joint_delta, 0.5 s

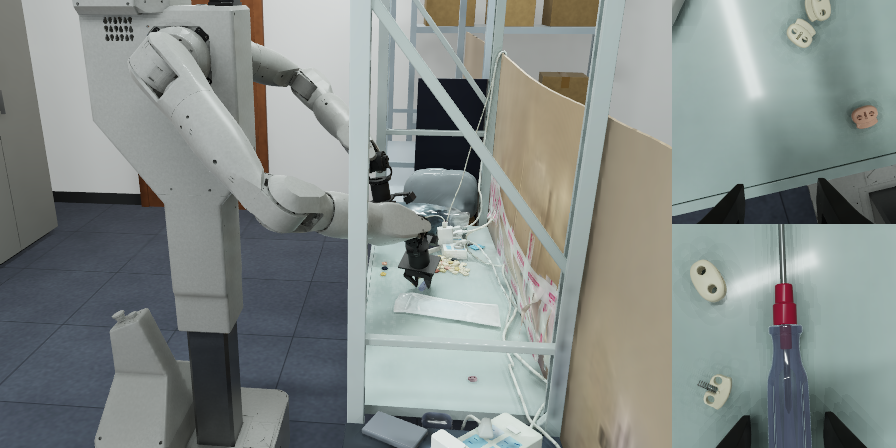R joints -46 -25 76 67 -25 -39 31, 620 1 18, 15 39 -91, 93 -36 0, 33. L joints 58 57 -93 -102 113 40 -45, 510 229 101, 19 -5 -98, -26 -97 -1, 33. Torso joints -172. Base. Camera 541 -1618 782, -10 93 -34, 99 10 0

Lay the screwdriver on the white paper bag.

R499500500498500501500479 L500500500500500500500499 B500500500
